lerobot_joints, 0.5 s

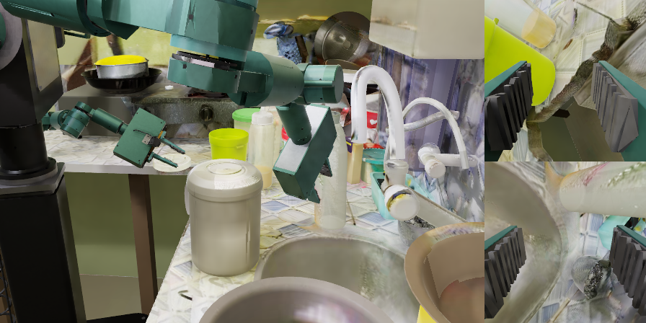R joints -16 36 3 -88 77 41 -80, 568 -288 165, 45 44 -78, 59 50 63, 56. L joints 100 94 -38 -107 57 61 -2, 315 159 87, 84 -26 -48, -54 -48 -69, 39. Camera 233 -1014 503, 22 91 -35, 97 -23 0
{"right_j1.pos": -15.6, "right_j2.pos": 35.7, "right_j3.pos": 3.3, "right_j4.pos": -87.7, "right_j5.pos": 77.4, "right_j6.pos": 41.0, "right_j7.pos": -79.7, "right_grip.pos": 70, "left_j1.pos": 100.2, "left_j2.pos": 94.2, "left_j3.pos": -38.3, "left_j4.pos": -106.9, "left_j5.pos": 57.5, "left_j6.pos": 61.2, "left_j7.pos": -2.1, "left_grip.pos": 48}

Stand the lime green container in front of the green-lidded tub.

{"right_j1.pos": -15.6, "right_j2.pos": 35.7, "right_j3.pos": 3.3, "right_j4.pos": -87.7, "right_j5.pos": 77.4, "right_j6.pos": 41.0, "right_j7.pos": -79.7, "right_grip.pos": 70, "left_j1.pos": 93.4, "left_j2.pos": 94.0, "left_j3.pos": -49.5, "left_j4.pos": -118.8, "left_j5.pos": 30.7, "left_j6.pos": 57.1, "left_j7.pos": -10.5, "left_grip.pos": 47}
